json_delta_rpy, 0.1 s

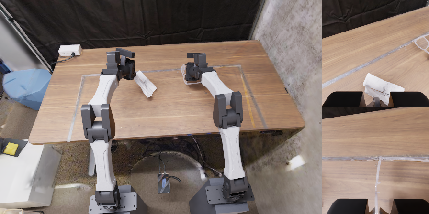R 626 -148 69, 73 25 -64, 13 -97 -22, 6. L 607 149 149, 71 -46 -53, -52 -85 4, 7. Camera -108 37 891, 55 -2 -83, -7 -100 -2

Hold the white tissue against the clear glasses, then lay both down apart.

{"right": {"position": {"x": 0.3, "y": 0.2, "z": -2.2}, "grip": 0.00}, "left": {"position": {"x": 2.4, "y": 18.9, "z": -13.5}, "rotation": {"roll": -0.1, "pitch": -0.2, "yaw": 0.2}, "grip": 0.00}}
